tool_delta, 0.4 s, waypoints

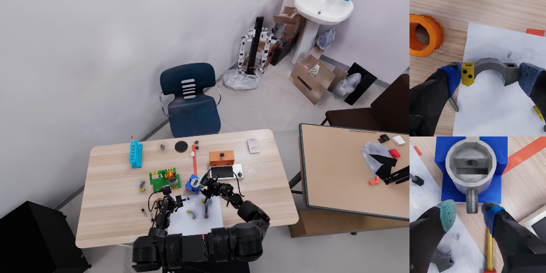R -41 1188 357, -61 72 32, 47 0 88, 27. L -210 1231 277, -6 97 24, 96 -1 27, 58. Camera 1251, -2 87 50, 100 2 0

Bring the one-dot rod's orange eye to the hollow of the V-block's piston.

R476484466490496514501 L549506396498534502459
